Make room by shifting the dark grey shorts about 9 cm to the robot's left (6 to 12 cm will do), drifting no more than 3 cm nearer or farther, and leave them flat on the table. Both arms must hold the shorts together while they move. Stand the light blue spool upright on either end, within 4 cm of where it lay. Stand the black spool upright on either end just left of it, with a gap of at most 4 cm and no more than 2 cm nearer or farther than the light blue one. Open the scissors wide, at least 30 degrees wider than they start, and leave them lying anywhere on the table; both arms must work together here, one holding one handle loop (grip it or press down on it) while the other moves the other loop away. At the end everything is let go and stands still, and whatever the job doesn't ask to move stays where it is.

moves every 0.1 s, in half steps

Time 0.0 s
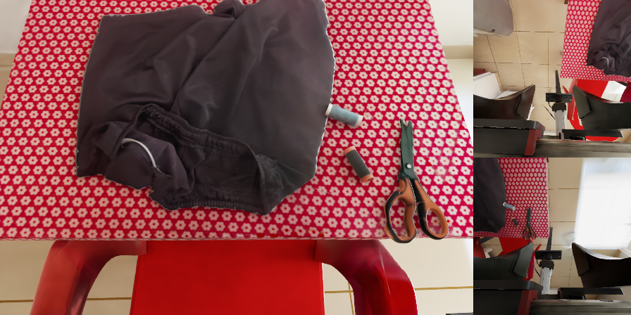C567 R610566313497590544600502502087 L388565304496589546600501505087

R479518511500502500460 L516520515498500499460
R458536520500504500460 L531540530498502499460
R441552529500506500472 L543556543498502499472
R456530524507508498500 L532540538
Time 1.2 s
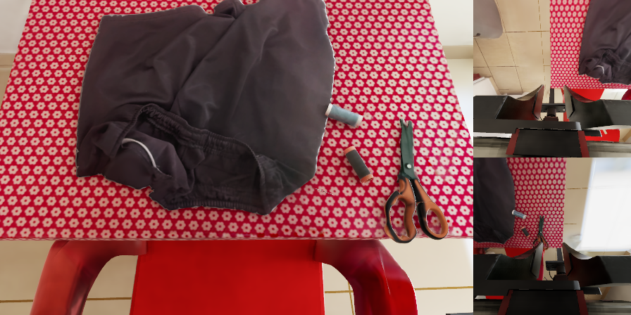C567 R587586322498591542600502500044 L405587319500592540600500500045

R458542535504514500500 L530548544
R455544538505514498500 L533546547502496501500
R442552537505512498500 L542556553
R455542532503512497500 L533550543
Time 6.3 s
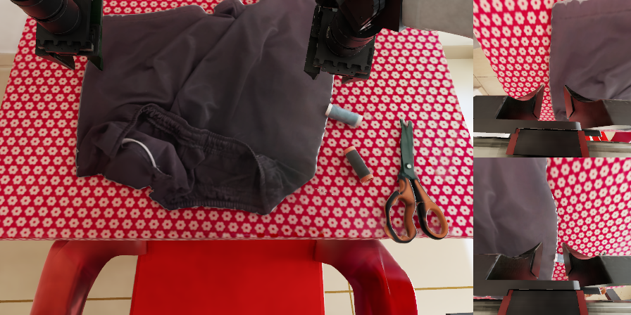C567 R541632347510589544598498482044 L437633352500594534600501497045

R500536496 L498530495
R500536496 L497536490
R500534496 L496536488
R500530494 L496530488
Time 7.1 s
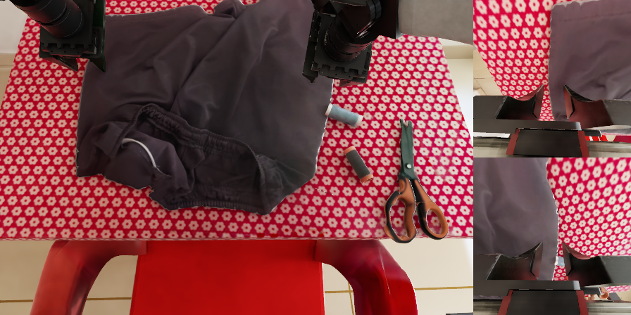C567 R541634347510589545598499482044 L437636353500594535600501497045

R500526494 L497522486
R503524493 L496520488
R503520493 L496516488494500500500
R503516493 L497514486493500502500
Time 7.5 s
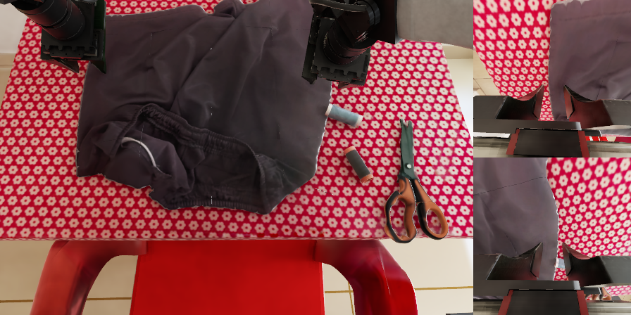C567 R541636348509588546598499482044 L437637353501594535600501497045

R503512493 L499512487493500502500
R503512493 L496512488495500502500
R503512493 L496512488
R503512493 L496510488
R503512493 L496510488493500502500
R503510493 L496510488493500502500
R503510493 L496510488
R503510493 L498510488
R503510493 L497510490
R503510493 L497510490
R503510493 L497510490
R503510493 L497510490
R503510493 L497510490
R503510493 L497510490
R503510493 L497510490
R503510493 L497510490
R503510493494500498460 L497510490495500502460
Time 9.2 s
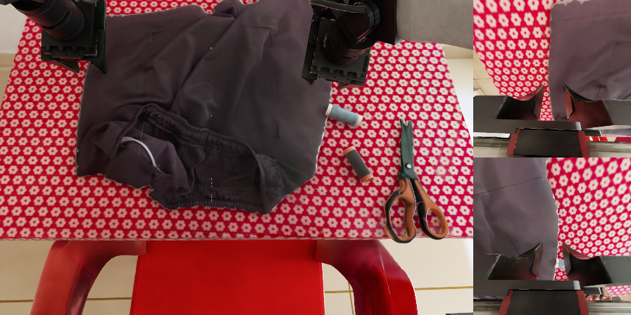C567 R540636348508588546598501482036 L438637353502594535600499497037

R503510493496500499460 L497510490495500502460
R513510490493500495474 L489510489496500505473
R500510489493498502492 L498510488494500500492
R500510489493498502492 L497508490496500500492
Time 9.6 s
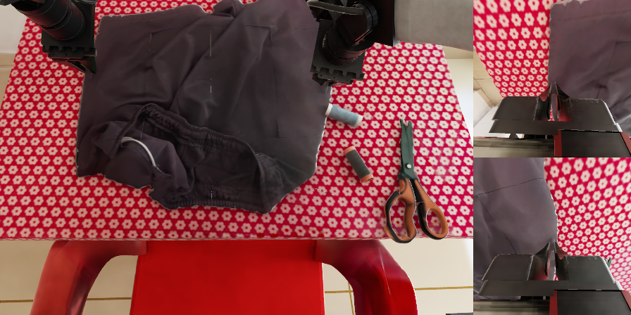C567 R541636348511588547598498481009 L437637353500593536600501497009

R500510489493498502492 L499508491496500500492
R500510489493498502492 L500508489
R502508490493498502492 L499508491
R502508490493498502492 L499508491
R502508490493498502492 L499508491
R501508492493498502492 L499508491
R501508492493498502492 L499508491
R501508492493498502492 L499508491
R501508492495498502492 L499508491
R501508492493498502492 L499508491
R501508492493498502492 L499508491
R501508492493498502492 L499508491
R499508491493498502492 L499508491
R499508491493498502492 L499508491
R495464502493498502492 L499468502
R489422511495498502492 L498428510
R464408514495498502492 L475414514
R438394514 L453402516
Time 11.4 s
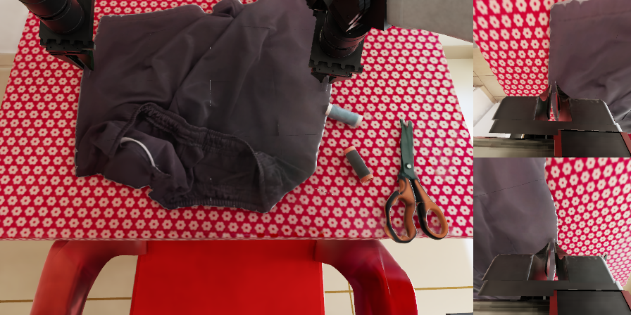C567 R541635348513590542598494481009 L437635353499595531600502496009

R415408514503498508492 L427414516
R403428505505500509492 L416428516508502497492
R426444497504502506492 L440432517511504494492
R445458493505502504492 L457440517516506493492
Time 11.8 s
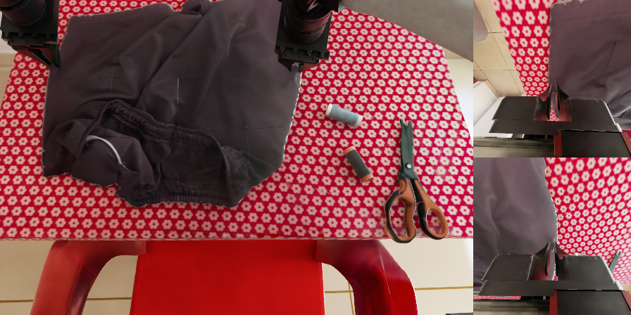C567 R526631351511590542598496483009 L422634353496597525600504499009

R459458495507502505492 L467444517518506492492
R463458502509502506492 L469444520520504493492
R462454509510502506492 L471438525522504494492
R468456511512502507492 L475446525521504495492
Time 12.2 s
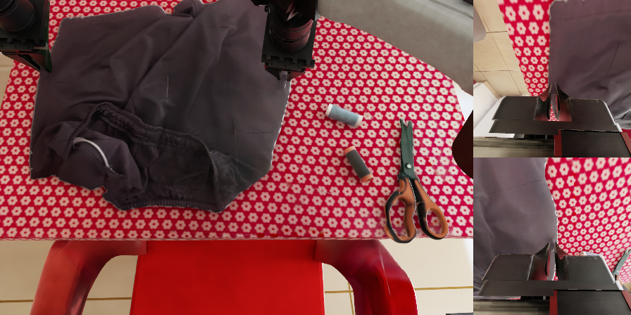C567 R522634349512591539598494483009 L418636352499597525600502497009

R477456510514502508492 L482450523520504497492
R483456510514502508492 L489452522520502497492
R484460513514502508492 L490454520519502497492
R484460513514500508492 L488456519518502498492
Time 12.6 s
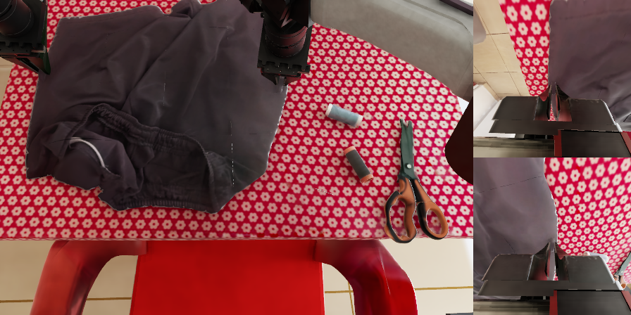C567 R521636348513591538598494482009 L417637352499596526600501497009

R484462513514500508492 L486460518516502498492
R482464512514500508492 L486464518515502500492
R482464512512500509492 L485464516513502499492
R484462513512500509492 L485464516513502501492
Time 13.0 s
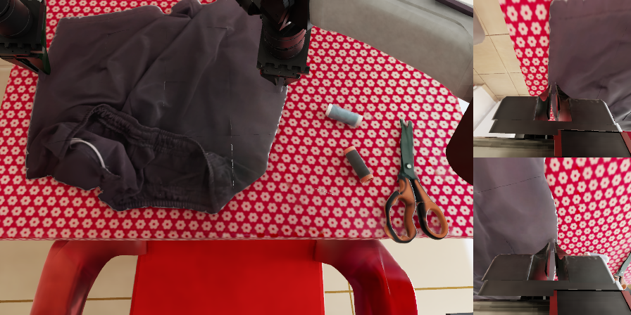C567 R521636348514591540598493482009 L417637352501596527600500497009

R484464513512500509492 L485464516513502501492
R484462513512500509492 L485464516512502503492
R484462513511500511492 L485464516512502503492
R484464513511500511492 L485464516512502503492
R484464513511500511492 L485464516512502503492
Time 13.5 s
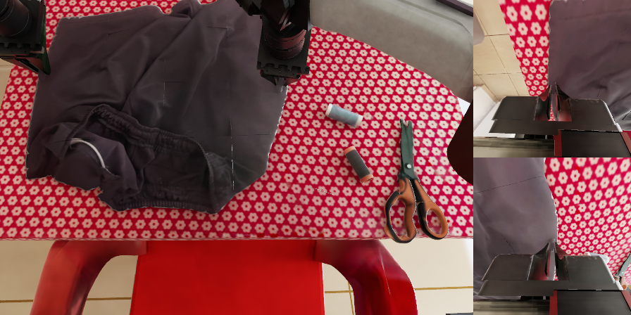C567 R521636348514591540598493482009 L417637352502596528600499497009

R484462513512500509492 L487464516512502503492
R482462512510500508492 L490466515512500503492
R484462513510500508492 L490468515510500502492
R484462513510500508492 L490468515510500502492
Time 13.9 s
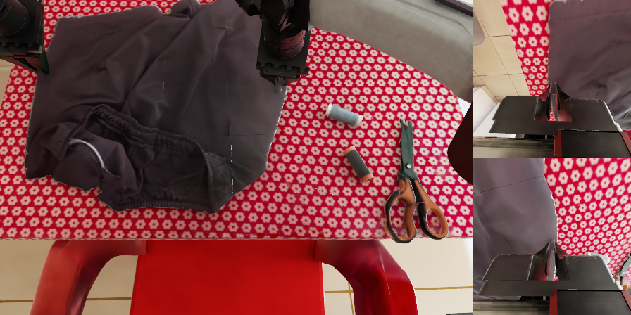C567 R521636348513591540598494482009 L416636352502596529600499496009

R486464514510500508492 L492472514510500502492
R489464513508500507492 L495478513507500503492
R491466512506500507492 L498486510
R494466510507500505492 L501494509
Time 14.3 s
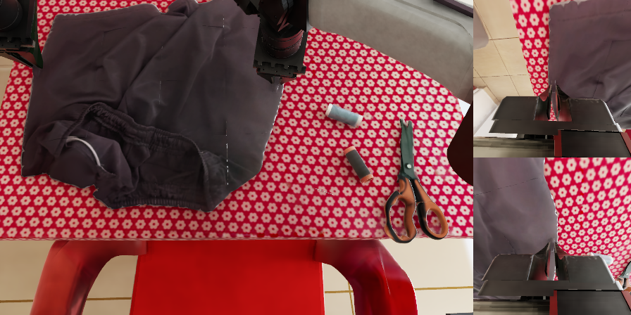C567 R519635349512590542598496481009 L415634353501595531600500496009

R496468509507500505492 L503496508
R497474507505500504492 L506496507
R500476506 L506496507
R500476504 L506496507
R500478504 L506496507
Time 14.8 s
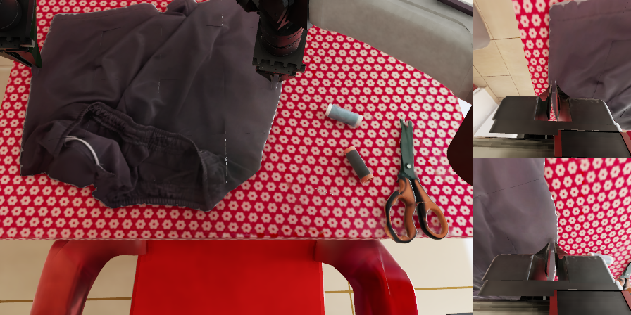C567 R519635349511590542598497481009 L414634353500595531600501496009

R499478504 L506498507
R499482502 L507500505
R499490502 L507500503
L506502502
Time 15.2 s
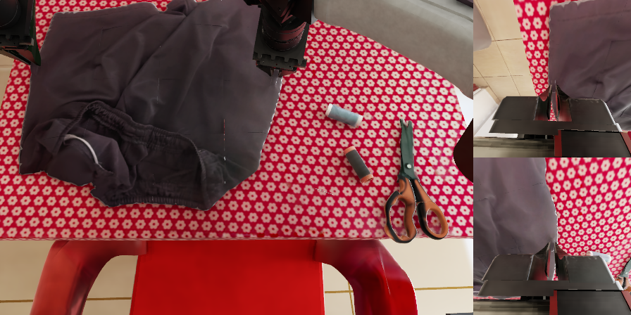C567 R519632350510589544598499481009 L414633354500595532600502496009

L504502501
L504504500
L504504500
L504504500
L503504499
L503504499
L503504499
L503504499
R503504499 L503504499
R503504499 L503504499
R503504499499500497518 L503504499499500497518
R501504498499500497518 L502504501499500497518
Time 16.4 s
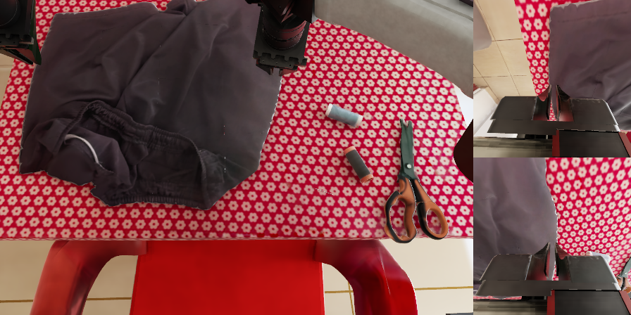C567 R519631350509589544598499481018 L414633354500594533600501497018

R501504498500500500515 L501504498498500499516
R503508497 L501504496
R504512495 L502504494
R507512494 L500504496
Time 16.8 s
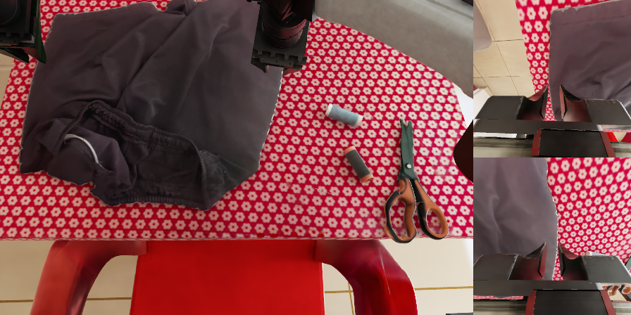C567 R519631350509589544598499482026 L414632355500594534600501497026

R505510493 L500506494
R503484497 L500484494
R499456502 L500464494
R496426505 L501440492
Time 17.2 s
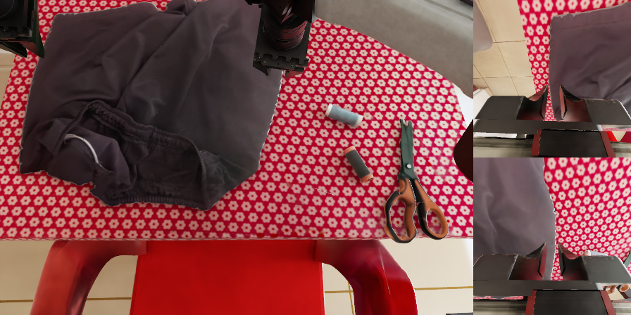C567 R519629350510589544598498482026 L414629356500594535600501497026

R496408505 L499428487
R519444479496500499500 L528448472498510499500
R548506450486500492500 L558470463500518500500
R570552426480498486500 L582484455504526500500
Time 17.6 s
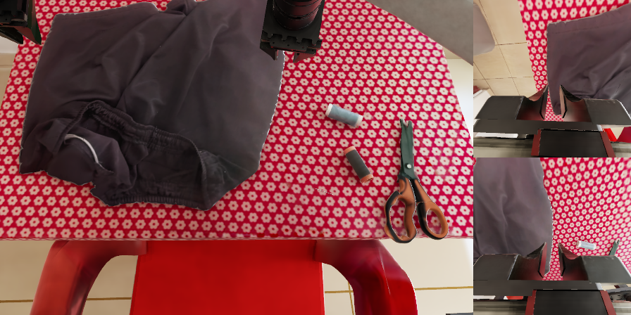C567 R521619347509589545598499482026 L417623357501593536600501495026

R536520458492498499500 L570482465507522498500
R517486479505498510500 L569476478514524497474
R515476484509498516500 L569472488519524497474
R534490464504498512500 L579472486521526495487
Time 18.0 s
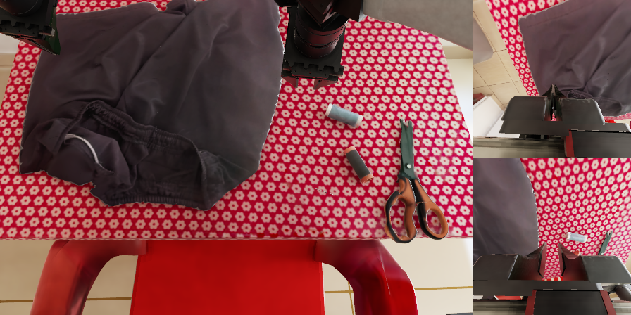C567 R529623337512591539598494483026 L429622352506593537599500484000

R523494479503498510500 L565474489519522497500
R520496482503498510500 L569474488519524495500
R524500477502498512500 L570474491521526495500
R540506458499496508500 L581474487522528494500
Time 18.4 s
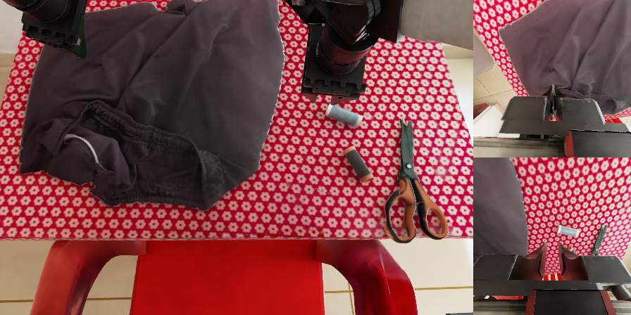C567 R537624329511592537599494484026 L442622349512590542596500472000

R527498474501498509500 L564474491519522495500
R521494480503498510500 L571472489520524493500
R525498475501498509500 L571470489520526493500
R540508458497498507500 L583470485523528492500
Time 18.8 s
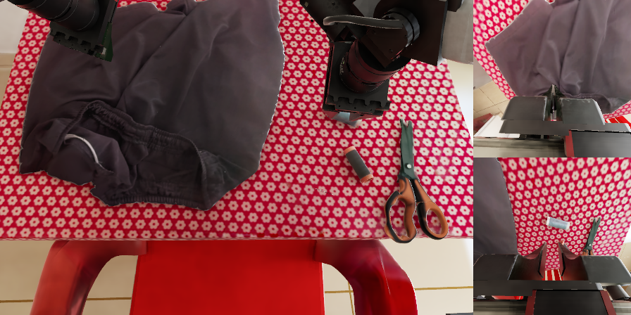C567 R543624322510593535599495485026 L453621347519587546592500461000

R529502471497498507500 L565472489520524493500
R527500474499498508500 L572472487519524490500
R529502471499496508500 L573470490520526488500
R542508454495496507500 L584468488522528487500
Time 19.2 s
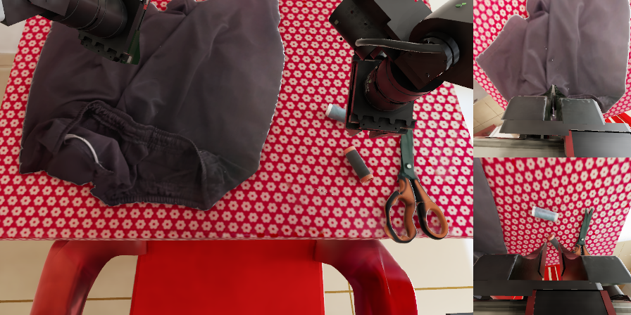C567 R550625315509594533599496486026 L464620345527583548587500451000

R528504468498498506500 L565472487519524490500
R526504472500498506500 L572472485519524490500
R530508467497498507500 L576470487520526488500
R542512452495496507500 L588470485520528487500
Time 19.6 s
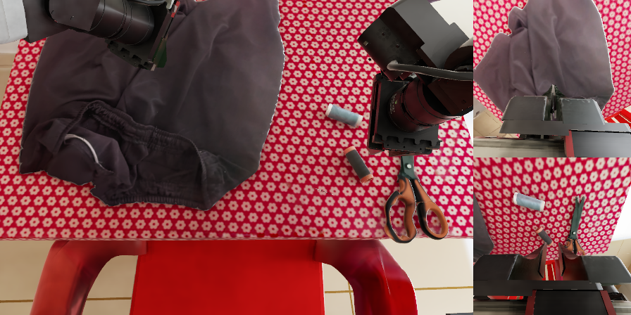C567 R557626308508595531599496486026 L475618343536579549581500441000

R530504469498498506500 L569474488518524488500
R525504469498496506500 L573478488518526488500
R529508464496496505500 L576480491518526488500
R545514451494496504500 L591482488518530486500
